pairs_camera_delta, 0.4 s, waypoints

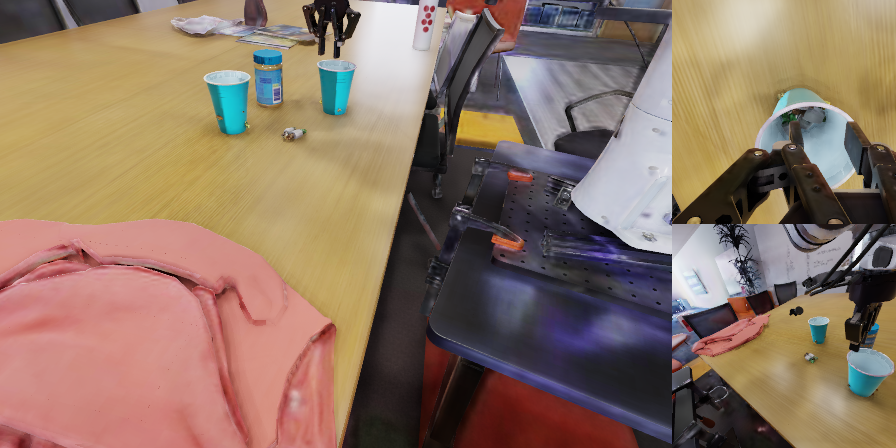R -16 -406 910, -6 80 59, -88 -33 35, 37. Camera 378, 5 -80 -60

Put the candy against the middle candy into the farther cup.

position x=-50 y=+72 z=-43 rotation rx=+0.6 ry=-0.1 rz=-0.9 grip=-1
